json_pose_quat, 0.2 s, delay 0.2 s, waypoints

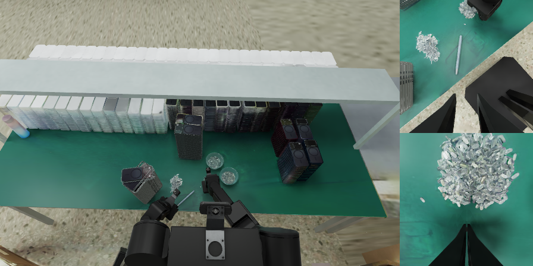R 397 -20 19, 4 1 -100, 18 -98 0, 2. L 246 173 192, 40 -31 -86, -63 -78 -1, 27. Camera -108 48 1356, 57 0 -82, 2 -100 1
{"right": {"position": [0.397, -0.020, 0.019], "rotation": [0.002, -0.996, -0.090, -0.019], "gripper": 0.002}, "left": {"position": [0.246, 0.173, 0.192], "rotation": [0.084, 0.910, -0.322, 0.247], "gripper": 0.027}}

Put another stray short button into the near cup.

{"right": {"position": [0.438, -0.079, 0.099], "rotation": [-0.001, -0.995, -0.093, -0.043], "gripper": 0.000}, "left": {"rotation": [0.087, 0.909, -0.325, 0.247], "gripper": 0.028}}
